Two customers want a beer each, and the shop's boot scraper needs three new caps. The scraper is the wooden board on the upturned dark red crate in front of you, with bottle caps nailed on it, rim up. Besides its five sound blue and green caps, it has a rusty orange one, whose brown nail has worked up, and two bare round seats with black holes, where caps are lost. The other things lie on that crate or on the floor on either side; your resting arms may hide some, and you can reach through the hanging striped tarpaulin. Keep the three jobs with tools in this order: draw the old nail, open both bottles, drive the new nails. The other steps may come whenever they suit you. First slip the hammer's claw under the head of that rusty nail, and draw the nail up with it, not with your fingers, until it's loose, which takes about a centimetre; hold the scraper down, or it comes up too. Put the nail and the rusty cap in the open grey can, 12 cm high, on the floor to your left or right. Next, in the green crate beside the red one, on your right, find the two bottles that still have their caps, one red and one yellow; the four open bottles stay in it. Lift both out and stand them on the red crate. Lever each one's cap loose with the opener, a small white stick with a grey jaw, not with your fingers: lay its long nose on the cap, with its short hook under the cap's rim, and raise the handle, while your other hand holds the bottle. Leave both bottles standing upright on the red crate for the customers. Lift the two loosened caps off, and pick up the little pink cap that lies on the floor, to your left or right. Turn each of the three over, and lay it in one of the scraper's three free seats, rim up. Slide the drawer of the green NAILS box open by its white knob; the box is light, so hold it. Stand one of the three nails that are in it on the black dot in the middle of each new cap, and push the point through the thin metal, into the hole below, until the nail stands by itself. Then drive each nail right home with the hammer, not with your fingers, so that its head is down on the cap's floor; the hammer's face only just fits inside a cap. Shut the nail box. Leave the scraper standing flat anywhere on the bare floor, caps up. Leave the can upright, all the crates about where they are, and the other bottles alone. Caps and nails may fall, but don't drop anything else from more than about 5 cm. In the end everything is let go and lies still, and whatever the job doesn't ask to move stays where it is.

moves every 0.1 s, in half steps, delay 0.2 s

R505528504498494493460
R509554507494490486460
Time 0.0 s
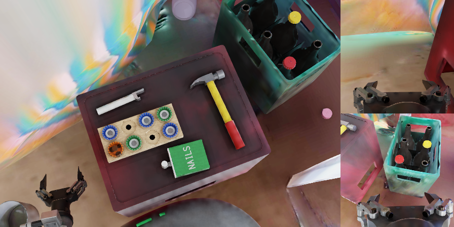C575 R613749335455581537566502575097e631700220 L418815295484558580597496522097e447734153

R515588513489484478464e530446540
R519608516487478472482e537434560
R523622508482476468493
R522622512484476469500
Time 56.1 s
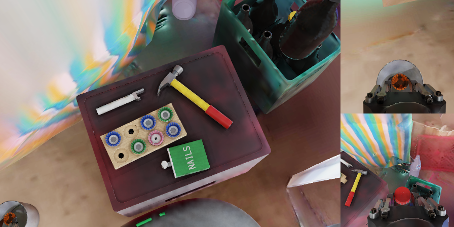C575 R579687364444577531549501587036e639651255 L382818259491586549598500519035e368666204

R500492500
R499492502
R499492502
R499492502
R499492502
R499494502
R500496500
R500496500
R500494500 L500500500498500499521
R499494502 L500500500498500499521
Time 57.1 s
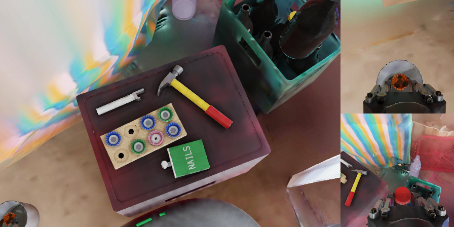C575 R579687364444577531549501587036e639651255 L382818259491586549598500519035e368666204

R499494502 L502500499500500500518
R499494502 L503502497500500500506
R499494502 L503502497
R499494502 L503502497
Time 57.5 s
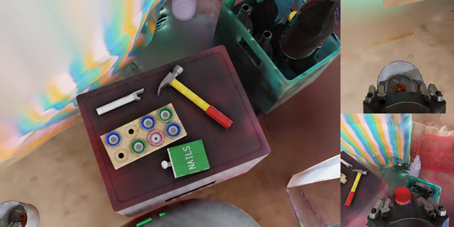C575 R579687364444577531549501587036e639651255 L382817260490586549598500520055e368666204

L501502496
L501482496
L501462498
L509436507502504501500
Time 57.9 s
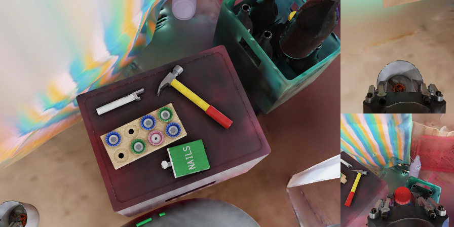C575 R579687364444577531549500587036e639651255 L382816260491587549598500519055e368664201

L519420514502508499500
L546422542507520496500e502470426
L570430567513534497500e502486455
L577434580514538496500
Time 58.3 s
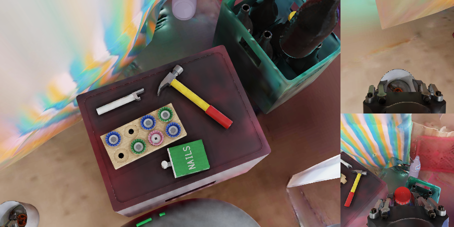C575 R579686364444577531549500587036e639651255 L386802263495586551599500511055e367657192

L576436577512536495500
L574438577510536494500
L578436576508536494500
L575434575506536493500e500490521
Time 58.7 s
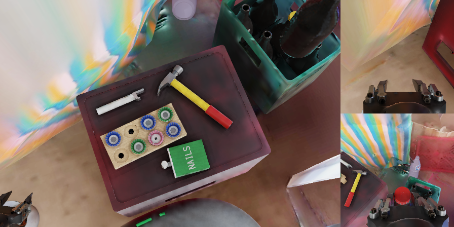C575 R579686364444577531549500587036e639651255 L402790279513581557599496483055e367654190

L576432571504536493500e500490523
L571428572504536495500
L567426571503536497500
L565424572504538499500
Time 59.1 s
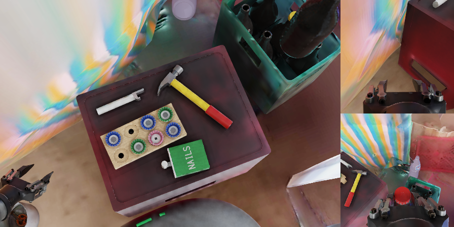C575 R579686364444577531549500587036e639651255 L418776293532578553590492458055e368650197

L566424570504538499500
L567428571506540502500e513480564
L568432569508542502500e516484569
L576444569508544500500
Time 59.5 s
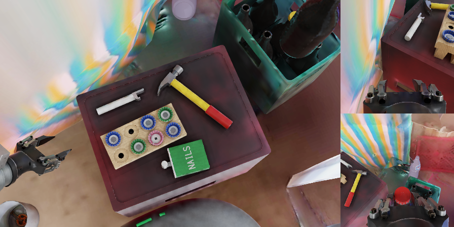C575 R579686364444577531549500587036e639651255 L434760307547577544574493433055e370644212

L581456573511544499500
L570478563511536497500
L555496549509528496500e522524564
L535506531505518497500e513528541
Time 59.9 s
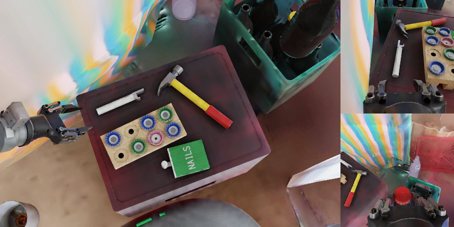C575 R579686364444577531549500587036e639651255 L451750320561573532549497413055e375642227

L526502526505510497500
L509502513
hold
hold
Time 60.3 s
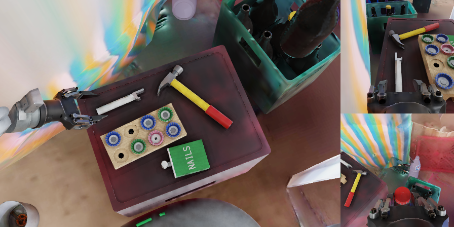C575 R579686364444577531549500587036e639651255 L457751325565571529541500409055e378645235

hold
L518526511500500500479
L540548521500498500479
L543546518498498499486
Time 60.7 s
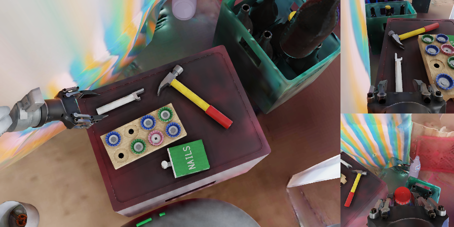C575 R579686364444577531549500587036e639651255 L458753326564571529541500409049e379646238

L529532514
L511516511
L503506503
hold
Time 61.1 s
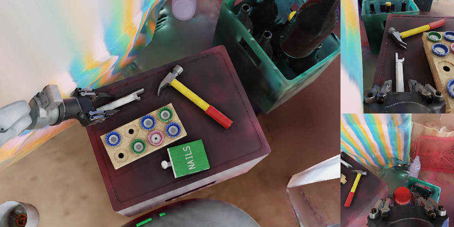C575 R579686364444577531549500587036e639651255 L465760328564571529542499409035e382650243

hold
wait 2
L499500502502500501465
L499500502502500501465
L500500500499500502477
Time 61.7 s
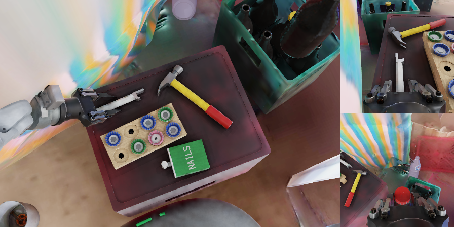C575 R579686364444577531549500587036e639651255 L465760329564571529542500409024e382651244

L501500498499500502486
L501500498500500500486
L502500499500502500486
R473498492500496500490 L501480498
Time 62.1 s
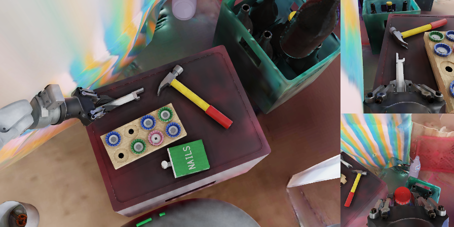C575 R579686364444577531549500587036e639651255 L465760329564571530542500409015e382650244

R446496487500492500490 L501460498
R407492476500484500490 L502432478507504504490
R387486473501480498490e485440517 L502416455512510508490
R377482472502474499490e481446532 L503426414523518513490
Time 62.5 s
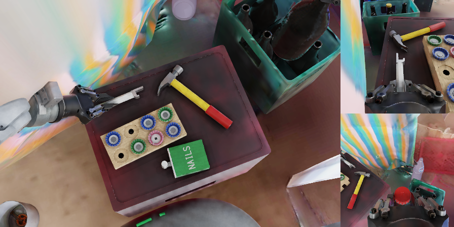C575 R569687362442577528545501589036e638647257 L464753328563572530541503409015e380646238

R379478472505470497490 L503444385534524520490e450480374
R378476476504466499490 L496436381544518512490e443510331
R376476476502460499490e434380550 L491412400554512500490
R379476479501460496490e418374556 L474400437558502491490
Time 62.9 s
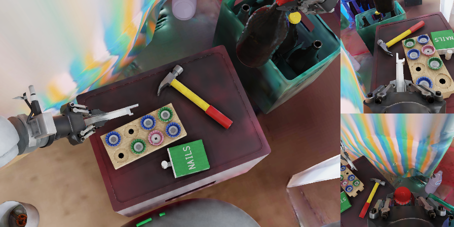C575 R544684356437576516526501597036e631634265 L461738311558570541527531409015e373643214

R388478485502464494490 L464398467560494486490
R386478485501470496490 L457406498562490486490
R380476483501474498490 L458418517563490489490
R379482479502480499490e418442541 L469436531562494501490
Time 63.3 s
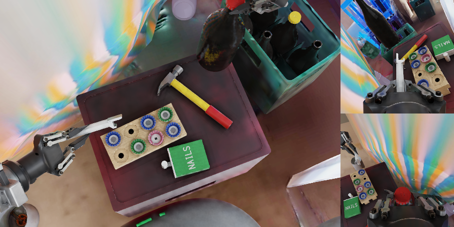C575 R520679351436577499500501600036e617615275 L452717304561540569533566432015e369651182

R380488475502486499490e422448532 L472454540559496510490
R385506466501492498490 L482452555559496521490
R384518455 L481450569557490526490e487500575
R391532445 L484448566546490521490e492506566
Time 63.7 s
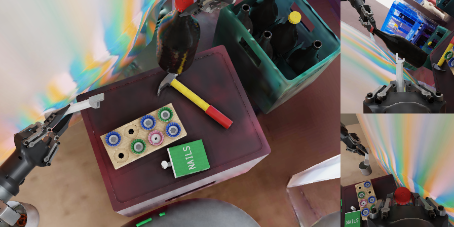C575 R495676347436577494490499600036e602606283 L447704313557508582529591472015e369655180

R394542439e437470516 L483452560536488514490
R418544444e442472513 L488464544524490511490
R438544454 L494478529514494508490
R461534470 L496490515507498504490
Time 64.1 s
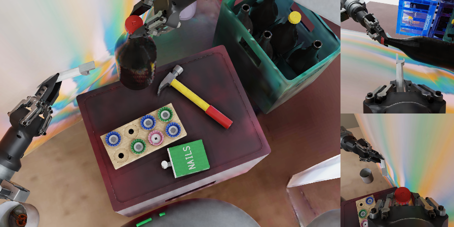C575 R474682337436576493489500599036e593602287 L444694325550491586518598500015e367654192

R472520475498496499490 L501498504
R485510487
R495506496e488492499
Re493492496
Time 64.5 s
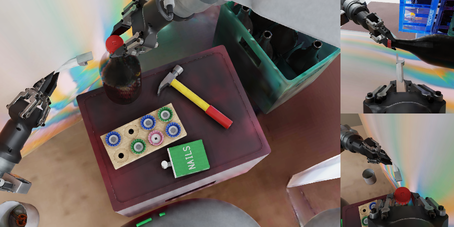C575 R469687332437577492488500599036e587600289 L443692327549489586517599503015e367654195

hold
hold
hold
hold
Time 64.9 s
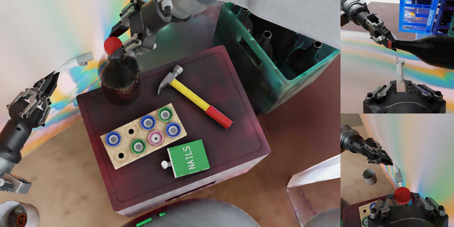C575 R468687332436577492488501599036e586599289 L443692327549489586516599503015e367654195

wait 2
R499508502501500496490
R499514502500500494490
R499528502498500493490
R501540504
R501536502
R502526501e488500505
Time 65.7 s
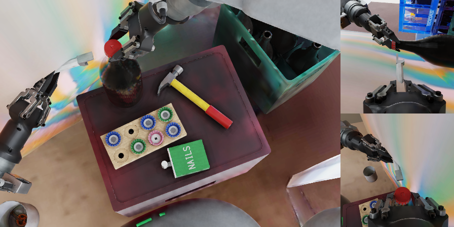C575 R468692332439579491488502599036e583599290 L443692327549489586516599503015e367654195

R501518498e489496501
R502514501
R502508501
R500506500
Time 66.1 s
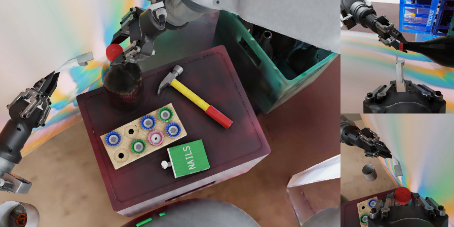C575 R468695333439579491488501599036e582599291 L443692327549489586516599503015e367654195

R500506500
hold
hold
hold
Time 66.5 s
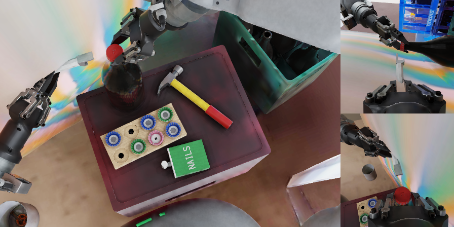C575 R468696332439579491488502599036e582599291 L443692327549489586516599503015e367654195

hold
hold
hold
R502502501
R502504501
R500504500
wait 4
R502502499500500500516
R502502499500500500516
R502502499498500499513
R502504499499500498505
R502504499
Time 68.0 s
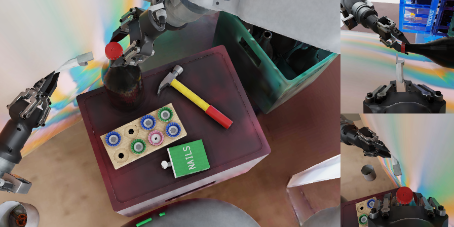C575 R468696333439579491488501599049e582600291 L443692327549489586516599503015e367654195

R502504499
R504504499
R504518499500498508500
R504530501500496516500
R509542496497498518500
R509542498497498518500
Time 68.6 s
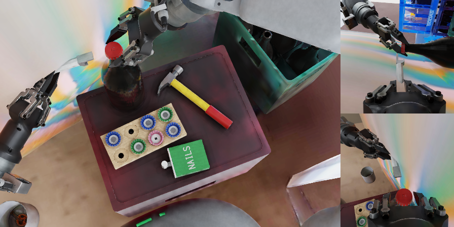C575 R467698333434575491486499599050e584602293 L443692327549489586516599503015e367654195

R507528496497498510500
R509516496
R505504497
R505504497
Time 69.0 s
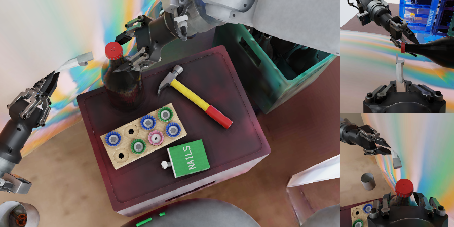C575 R468702333428569490485499599050e588608296 L443692327549489586516599503015e367654195

R503504497
R503504497
R505504497
R503504497
R503504497
R503504497
R503504497
R503504497
R502504499
R502502499
hold
R501504504
R500506508499500498500
R500506508
R499502504
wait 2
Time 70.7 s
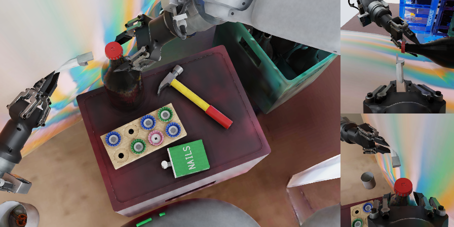C575 R468703334429569489485499599050e587608296 L443692327549489586516599503015e367654195

R500502500500500500460
R500502500500500500460
R500502500500500500461
R500502500498500499476
